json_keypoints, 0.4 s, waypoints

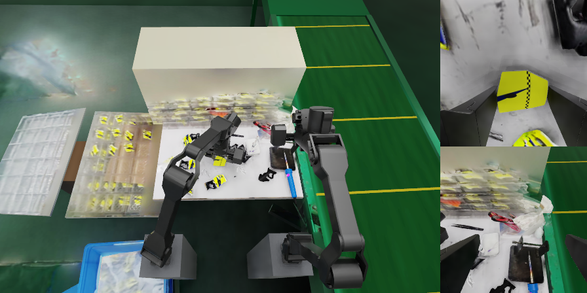R 352 -223 279, 77 2 -64, 2 -100 -1, 86. L 366 18 17, -3 2 -100, -27 -96 -1, 46. Camera -87 34 933, 49 -2 -87, -1 -100 1
{"right": {"points": [259.5, -226.0, 356.3, 350.5, -170.3, 279.9, 352.9, -276.2, 279.0]}, "left": {"points": [369.7, 15.2, 136.8, 357.1, -13.7, 16.4, 375.1, 49.5, 17.3]}}

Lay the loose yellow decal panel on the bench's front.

{"right": {"points": [259.5, -225.9, 356.3, 350.5, -170.2, 280.1, 352.9, -276.2, 279.1]}, "left": {"points": [369.8, 15.7, 164.9, 358.6, -11.3, 44.6, 375.2, 47.2, 45.3]}}
